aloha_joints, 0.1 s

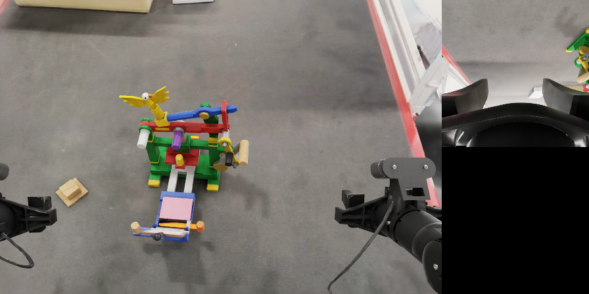R joints 4 61 -50 4 38 -4, 300 -274 234, 68 10 -72, -11 99 3, 70. L joints 2 60 -52 0 48 1, 280 310 237, 67 2 -75, -3 100 1, 70. Camera 22 -23 795, 56 0 -83, 1 -100 0
[0.038, 1.049, -0.911, -0.004, 0.831, 0.010, 0.82, 0.064, 1.066, -0.864, 0.071, 0.672, -0.068, 0.82]

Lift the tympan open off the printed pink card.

[0.038, 1.049, -0.911, -0.004, 0.831, 0.010, 0.82, 0.023, 1.070, -0.882, 0.047, 0.764, -0.043, 0.81]
